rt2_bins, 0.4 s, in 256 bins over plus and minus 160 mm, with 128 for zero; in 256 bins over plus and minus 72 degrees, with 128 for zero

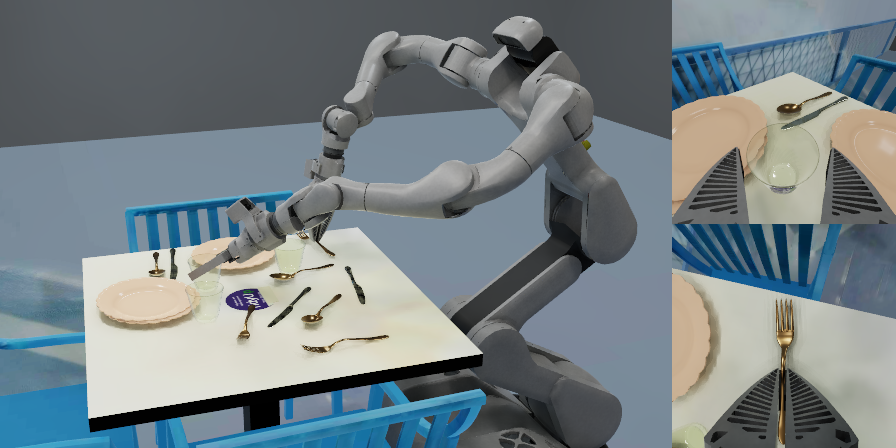R 410 -333 32, 18 -8 -98, -96 -24 -15, 6. L 747 -159 61, 60 -56 -57, -68 -73 1, 113. Camera 1053 1629 822, -32 -88 -34, -94 34 0

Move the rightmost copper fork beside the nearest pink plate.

0 128 128 144 128 128 128 255 112 142 145 128 127 128 0
